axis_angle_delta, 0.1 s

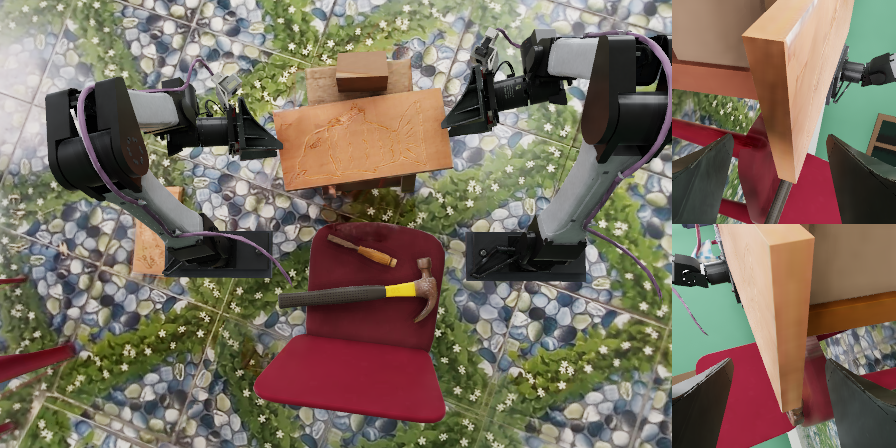R 252 -160 382, -10 93 -35, 3 -35 -94, 68. L 215 197 375, 13 -93 -35, -1 -35 94, 70. Camera 0 5 1219, 7 7 -100, 1 -100 -7

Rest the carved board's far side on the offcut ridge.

right position: 0.3 1.9 -0.7; rotation: 0.02 0.39 0.92 1.0; gripper: 6.9
left position: -0.2 -1.9 -0.4; rotation: -0.19 0.97 0.13 4.6; gripper: 7.0
